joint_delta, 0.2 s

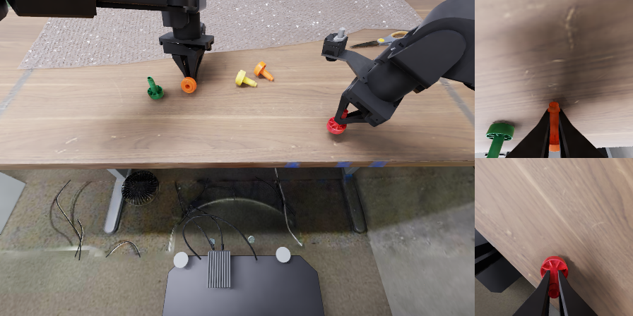R joints -88 53 100 -125 -86 -23 66, 472 -166 61, 17 20 -97, 76 -65 1, 8. L joints 92 -17 -115 64 118 33 -84, 628 133 15, -33 5 -94, -15 -99 0, 8. Torso joints 100. Base. Camera 216 26 356, 50 0 -87, 0 -100 0

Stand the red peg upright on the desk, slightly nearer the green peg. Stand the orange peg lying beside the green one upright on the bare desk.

R501500500497500500500492 L503500500506500500494492 B500500500
